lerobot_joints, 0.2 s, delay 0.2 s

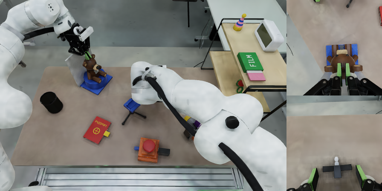R joints 42 35 2 -97 118 208 -91, 607 -76 20, 64 5 -76, 9 -100 1, 80. L joints 10 30 -16 -68 -14 88 115, 651 270 212, -21 -36 -91, -87 49 0, 9. Camera -2 3 879, 53 -2 -85, 0 -100 2
{"right_j1.pos": 41.6, "right_j2.pos": 35.4, "right_j3.pos": 1.7, "right_j4.pos": -96.8, "right_j5.pos": 118.4, "right_j6.pos": 207.7, "right_j7.pos": -91.1, "right_grip.pos": 92, "left_j1.pos": 9.7, "left_j2.pos": 29.6, "left_j3.pos": -16.2, "left_j4.pos": -67.7, "left_j5.pos": -14.2, "left_j6.pos": 87.6, "left_j7.pos": 114.6, "left_grip.pos": 11}

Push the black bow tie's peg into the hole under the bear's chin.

{"right_j1.pos": 44.1, "right_j2.pos": 37.1, "right_j3.pos": -2.3, "right_j4.pos": -94.6, "right_j5.pos": 122.2, "right_j6.pos": 206.1, "right_j7.pos": -94.2, "right_grip.pos": 92, "left_j1.pos": 9.7, "left_j2.pos": 29.6, "left_j3.pos": -16.2, "left_j4.pos": -67.7, "left_j5.pos": -14.2, "left_j6.pos": 87.6, "left_j7.pos": 114.6, "left_grip.pos": 0}
